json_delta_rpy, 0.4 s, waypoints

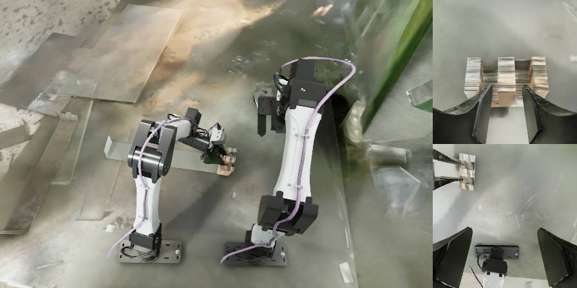R 279 -211 302, 46 2 -89, 0 -100 -2, 87. L 342 -65 48, -17 -90 -39, -98 18 0, 40. Camera -192 -24 925, 56 -1 -83, 2 -100 2

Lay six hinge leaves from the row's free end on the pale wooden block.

{"left": {"position": {"x": 0.1, "y": 0.0, "z": -0.3}, "rotation": {"roll": -0.1, "pitch": 0.0, "yaw": 0.0}, "grip": 0.00}}
